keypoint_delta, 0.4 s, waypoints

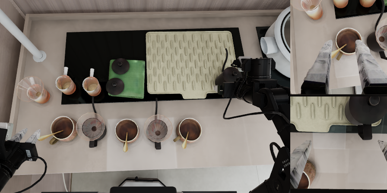R 305 699 255, -3 89 46, 100 2 3, 100. L -323 630 85, 6 67 74, 100 0 -9, 33. Camera 853, 1 95 30, 100 -1 0

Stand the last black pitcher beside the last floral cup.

R549512534488487516495481537 L500500500505500500496500500
